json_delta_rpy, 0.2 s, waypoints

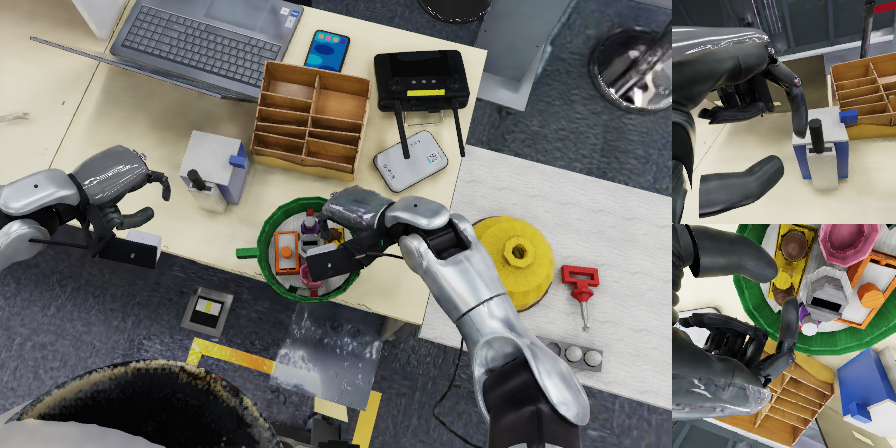R 379 -23 126, -33 14 -93, 43 90 -1, 20, tips 64 131 75, 21 152 112, 8 114 53, -11 115 52, -33 111 53. L 345 254 209, 6 -35 -94, -80 54 -25, 24, tips 45 -113 92, 15 -138 114, -6 -101 57, -21 -103 55, -45 -99 55. Camera 157 -85 1002, 28 7 -96, 26 -97 0

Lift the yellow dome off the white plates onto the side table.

{"right": {"position": {"x": 3.1, "y": -9.4, "z": 19.0}, "rotation": {"roll": -0.4, "pitch": -1.0, "yaw": -1.9}, "grip": 0.69, "thumb": {"thumb_x": 4.4, "thumb_y": -6.1, "thumb_z": 8.2}, "index": {"index_x": -0.5, "index_y": 12.6, "index_z": 2.1}}, "left": {"position": {"x": 0.0, "y": 0.0, "z": -0.1}, "grip": 0.32, "thumb": {"thumb_x": -0.2, "thumb_y": -0.1, "thumb_z": -0.2}, "index": {"index_x": 0.1, "index_y": 0.5, "index_z": -0.2}}}
